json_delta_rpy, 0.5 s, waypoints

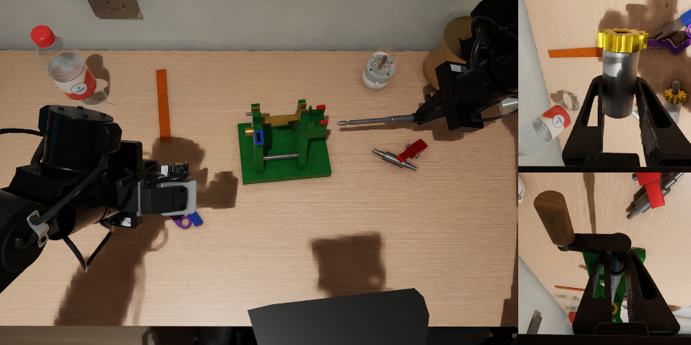R 393 -254 114, 13 35 -93, -99 3 -13, 12. L 317 185 171, 49 -28 -83, -83 15 -54, 25. Camera 100 56 683, 37 -4 -93, -12 -99 0

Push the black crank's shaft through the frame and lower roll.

{"right": {"position": {"x": 4.1, "y": 19.7, "z": 2.6}, "rotation": {"roll": 0.5, "pitch": -1.0, "yaw": 0.3}, "grip": 0.00}, "left": {"position": {"x": 7.5, "y": -64.6, "z": 31.1}, "rotation": {"roll": -2.8, "pitch": -17.3, "yaw": 3.0}, "grip": 0.00}}
